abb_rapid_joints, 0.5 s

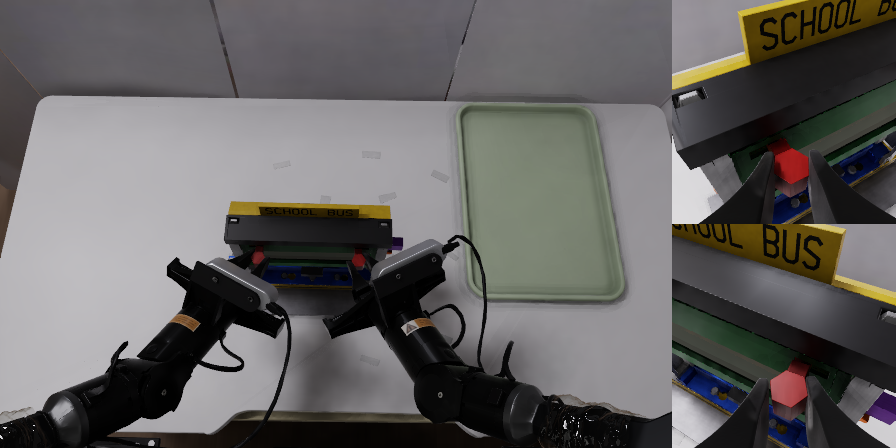R joints 64 86 -33 66 -35 -45, 268 -35 196, 79 41 -46, 47 -88 1, 18. L joints -50 73 -21 -47 -27 34, 267 107 195, 78 -43 -46, -48 -88 0, 17. Camera 32 2 929, 37 0 -93, 2 -100 1
T_ROB_R: MoveAbsJ [63.7,85.7,-33.3,66.1,-35.4,-45.2], vmax, fine, tool0;
T_ROB_R: g_MoveTo 17.6;
T_ROB_L: MoveAbsJ [-49.7,72.8,-20.7,-46.5,-26.8,33.8], vmax, fine, tool0;
T_ROB_L: g_MoveTo 16.8;

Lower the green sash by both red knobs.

T_ROB_R: MoveAbsJ [64.1,85.2,-34.6,65.8,-34.8,-45.7], vmax, fine, tool0;
T_ROB_R: g_MoveTo 0.0;
T_ROB_L: MoveAbsJ [-50.3,72.7,-21.4,-45.5,-26.8,33.6], vmax, fine, tool0;
T_ROB_L: g_MoveTo 0.0;
